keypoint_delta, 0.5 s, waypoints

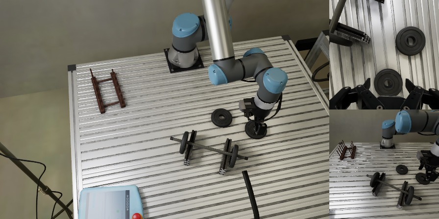R 363 1072 620, 0 100 0, -6 0 100, 88. Camera 1126, 0 84 55, 100 0 0

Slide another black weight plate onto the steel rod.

R488544503499500496499499505
